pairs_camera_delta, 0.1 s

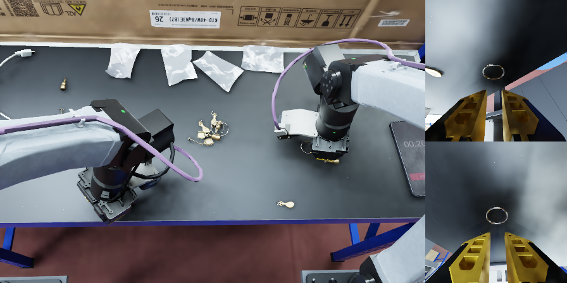R 228 11 758, 11 43 89, 19 -89 41, 18. L -197 121 676, -31 55 78, 64 72 -26, 19. Camera 704, 7 -39 -92

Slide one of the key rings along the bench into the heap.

R: position x=-4 y=+4 z=+12 rotation rx=+0.3 ry=+1.0 rz=+1.3 grip=-1 | L: position x=+0 y=+0 z=+0 grip=-1
